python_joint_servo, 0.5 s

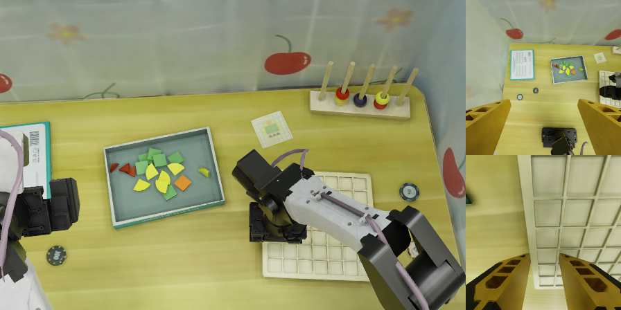R joints 35 101 61 -49 -1 43, 244 -50 33, 0 4 -100, -13 -99 -4, 39. L joints 30 74 105 -89 17 25, 243 315 356, 57 0 -82, 1 -100 0, 94. Camera -55 58 1110, 40 -4 -92, -10 -99 0
right.servo_j([0.616, 1.767, 1.071, -0.858, -0.024, 0.743])
right.gripper.move(0.039)
left.servo_j([0.525, 1.299, 1.832, -1.559, 0.297, 0.436])
left.gripper.move(0.094)

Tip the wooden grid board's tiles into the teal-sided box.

right.servo_j([0.635, 1.825, 1.058, -0.842, 0.030, 0.747])
right.gripper.move(0.000)
